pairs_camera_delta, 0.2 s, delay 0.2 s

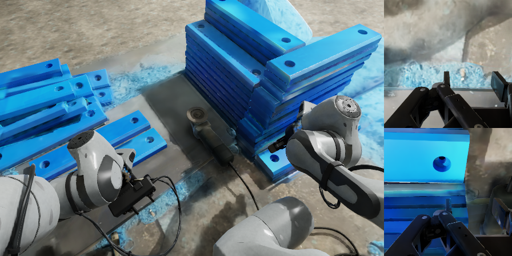R 302 64 969, -22 34 91, -86 38 -35, 55. L -154 246 875, 31 65 69, -79 58 -19, 56. Camera 939, 0 -65 -76

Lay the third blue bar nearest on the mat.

R: position x=+60 y=-7 z=+16 rotation rx=-0.1 ry=+0.6 rz=+1.1 grip=+1 | L: position x=+50 y=-15 z=+11 rotation rx=+0.0 ry=+0.8 rz=+0.9 grip=-1
